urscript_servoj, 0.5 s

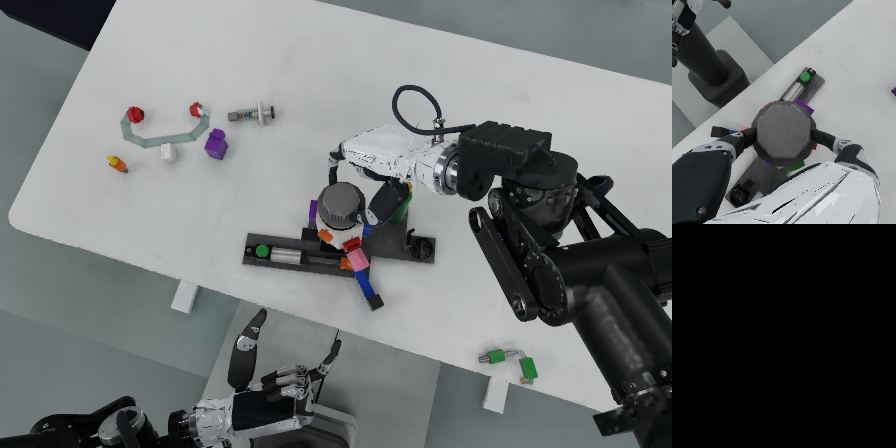R joints 94 -9 -21 49 -54 23 28, 418 49 207, -44 34 -83, 62 79 0, 43, tips 0 97 197, -1 169 206, -11 117 143, -31 122 144, -48 129 144. L joints 11 22 -26 -105 -64 -20 16, 246 41 166, 98 -6 19, 1 -95 -32, 92, tips 25 75 196, 26 190 207, 31 119 145, 50 121 142, 66 128 140. Camera 241 -21 760, 25 12 -96, 36 -93 -2
servoj([1.6348, -0.1506, -0.3725, 0.8487, -0.9473, 0.3936, 0.4953]) # right
rq_move(138) # right
set_thumb([0.000, 0.097, 0.197]) # right
set_index([-0.001, 0.169, 0.206]) # right
set_middle([-0.011, 0.117, 0.143]) # right
set_ring([-0.031, 0.122, 0.144]) # right
set_little([-0.048, 0.129, 0.144]) # right
servoj([0.1906, 0.3918, -0.4623, -1.8373, -1.1237, -0.3567, 0.2816]) # left
rq_move(7) # left
set_thumb([0.025, 0.075, 0.196]) # left
set_index([0.026, 0.190, 0.207]) # left
set_middle([0.031, 0.119, 0.145]) # left
set_ring([0.050, 0.121, 0.142]) # left
set_little([0.066, 0.128, 0.140]) # left

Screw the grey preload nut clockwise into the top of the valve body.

servoj([1.6220, -0.1420, -0.3760, 0.8410, -0.9526, 0.3837, 0.4968]) # right
rq_move(255) # right
set_thumb([0.000, 0.096, 0.197]) # right
rq_move(0) # left
set_index([0.026, 0.189, 0.207]) # left
set_ring([0.049, 0.121, 0.142]) # left
